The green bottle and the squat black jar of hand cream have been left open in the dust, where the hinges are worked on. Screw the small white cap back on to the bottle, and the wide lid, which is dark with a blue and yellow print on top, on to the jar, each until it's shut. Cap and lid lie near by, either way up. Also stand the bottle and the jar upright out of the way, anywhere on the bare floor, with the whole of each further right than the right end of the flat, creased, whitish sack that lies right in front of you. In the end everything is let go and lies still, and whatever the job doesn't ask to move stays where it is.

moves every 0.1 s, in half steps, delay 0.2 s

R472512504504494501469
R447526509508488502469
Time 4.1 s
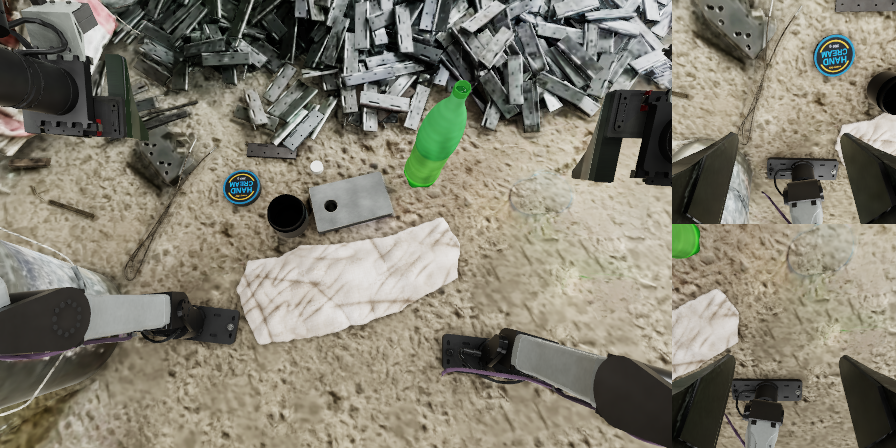C574 R591606300505589546600498492087 L414607318502590544600501494087

R424534512512484501481
R442514512516490499500
R447506517522494501500
R446510521523494499500
R430524520522490501500
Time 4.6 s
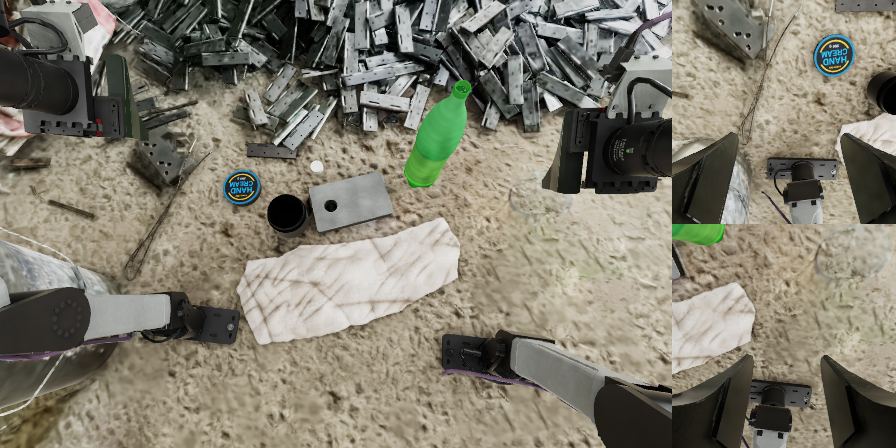C574 R581613300498589545600501503056 L414607318502590544600501494087

R447512519520494500500
R452510523522496501500
R447510528524496501500
R431522524522490501500
R448512522520494502500
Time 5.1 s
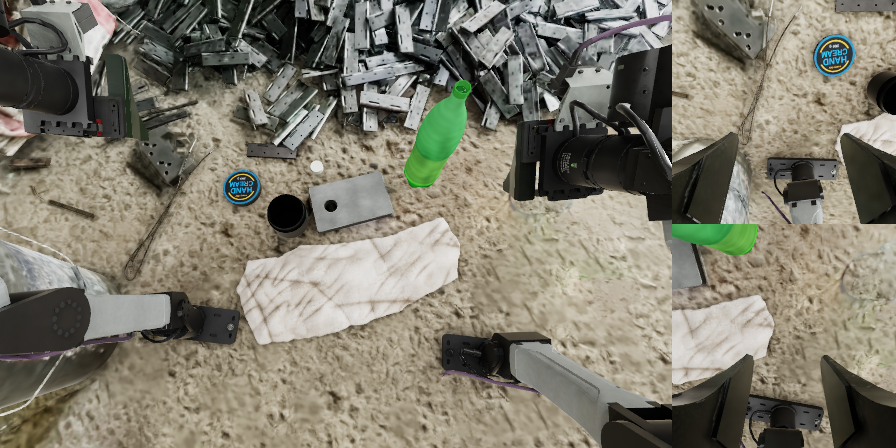C574 R569619302493586551599502511056 L414607318502590544600501494087

R451510526522496503500
R445510529524496503500
R429518528526490503500
R448508524522494505500
R451508528523496505500
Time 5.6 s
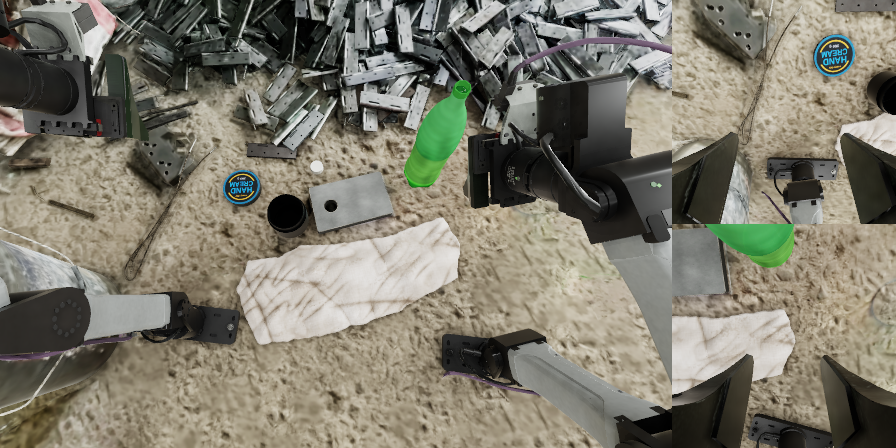C574 R554627304486583555598502522056 L414607318502590544600501494087

R444508533525496505500
R426518531525490505500
R445508529521494507500
R445510537521496507500
R440518542521494507500
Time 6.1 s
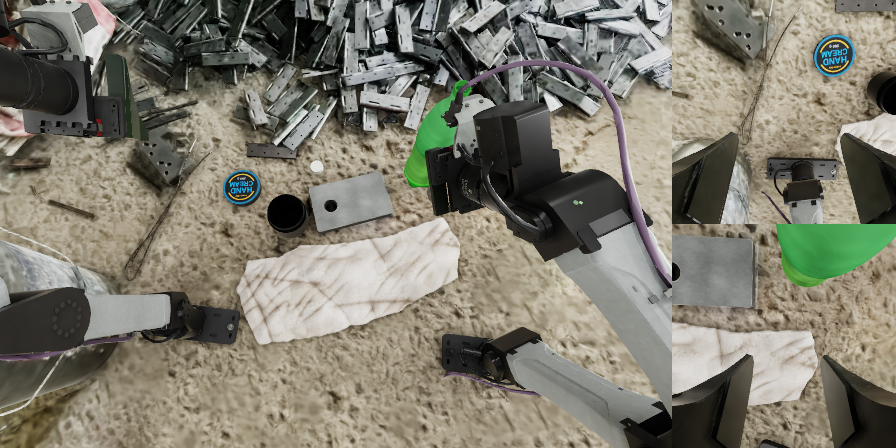C574 R543633306480579558595501530056 L414607318502590544600501494087

R424534541519490506500
R443524535515492505500
R442518541519494508500
R437514544521492509500
R423526545521488509500
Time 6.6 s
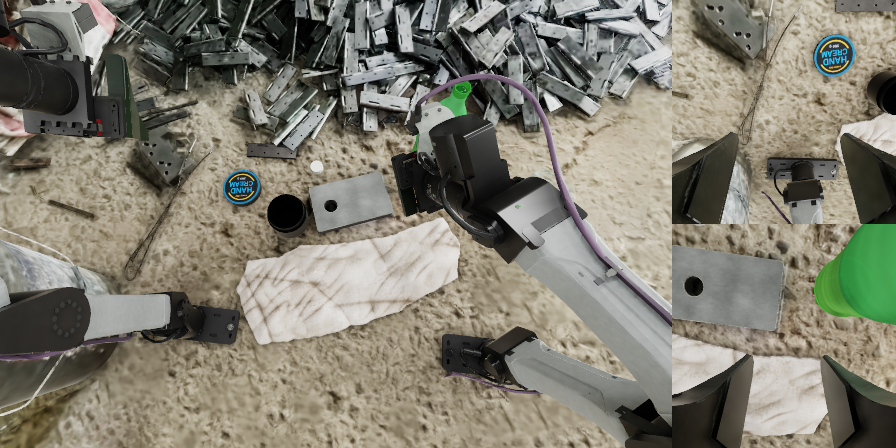C574 R531640310473574561592502539056 L414607318502590544600501494087

R439522538517492506500
R440520542519492508500
R435516547521490509500
R424524551521488509500
R441518538517490506500
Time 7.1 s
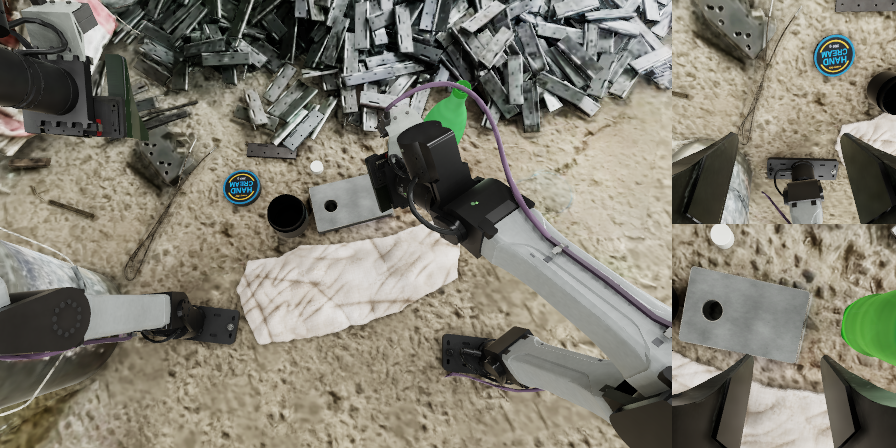C574 R519647315466570563589502545056 L414607318502590544600501494087

R438516540519488506500
R435514545521486509500
R421524553521484509500
R436516542517486508500
R429504544518484510500
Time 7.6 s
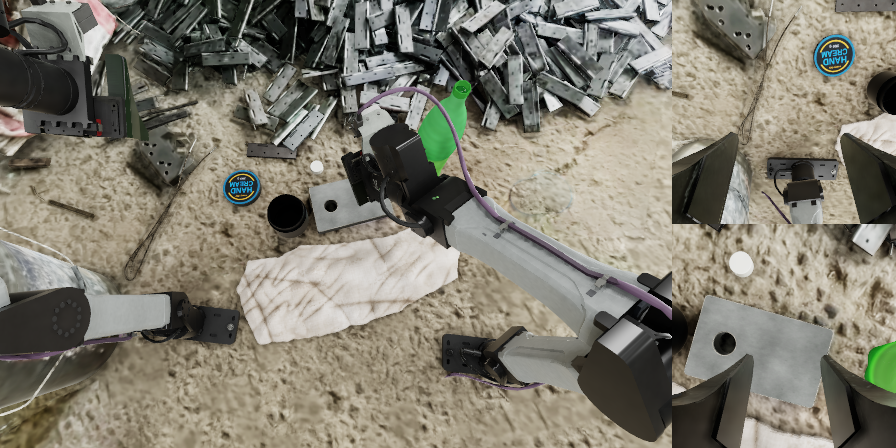C574 R509655322461565565586502551056 L414607318502590544600501494087

R421492555521482515500
R411498561523482515500
R424496549520484512500
R432492541520484512500
R436484540520486512500
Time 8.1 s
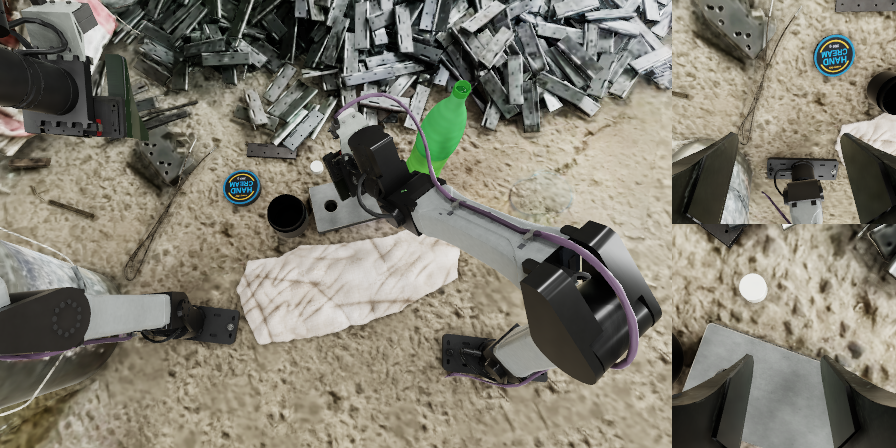C574 R499664328455563564583502556056 L414607318502590544600501494087

R438484540520486512500
R443488535518488510500
R451486530516490510500
R453482527514490509500
R458480526514490509500
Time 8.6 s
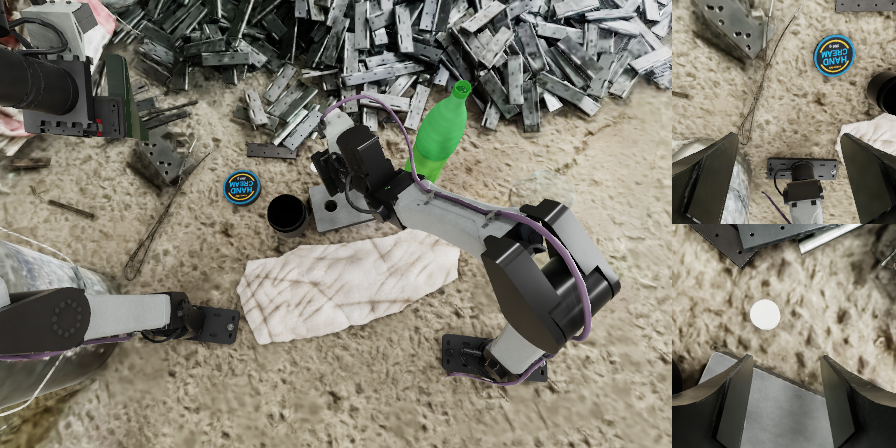C574 R492668333450559564580501560056 L414607318502590544600501494087

R458482524514490509500
R460486522513492507500
R461488520513492507500
R465484519511492506500
R470480516511492506500
